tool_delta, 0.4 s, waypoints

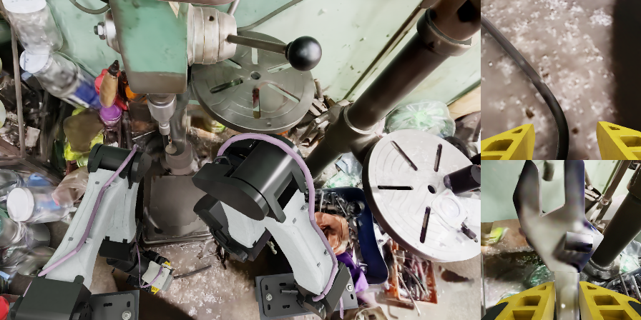R 170 690 266, 41 33 85, 90 -29 -33, 17. L -59 967 50, 61 75 -25, -38 0 -93, 44. Camera 1013, 17 89 43, 98 -19 0

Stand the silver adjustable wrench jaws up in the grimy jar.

R425492504498500500483 L501497497500500500499
